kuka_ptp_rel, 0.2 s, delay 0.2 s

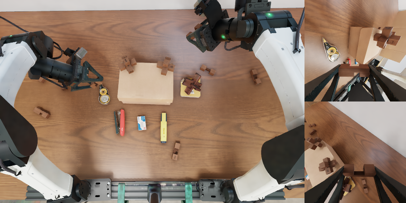R joints 5 115 101 -43 -28 -33, 497 -133 209, 46 51 -73, 73 -69 -2, 61. L joints 10 122 93 -76 45 13, 365 206 122, -3 -72 -69, 10 -69 72, 61. Camera 145 4 705, 25 1 -97, 0 -100 -1

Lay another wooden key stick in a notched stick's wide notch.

R: PTP_REL {A1 2.47, A2 -0.84, A3 -0.54, A4 3.22, A5 0.05, A6 -1.88}
R: GRIP(19.9)
L: PTP_REL {A1 -0.03, A2 -0.23, A3 -0.42, A4 -0.62, A5 1.31, A6 -3.63}
L: GRIP(20.3)
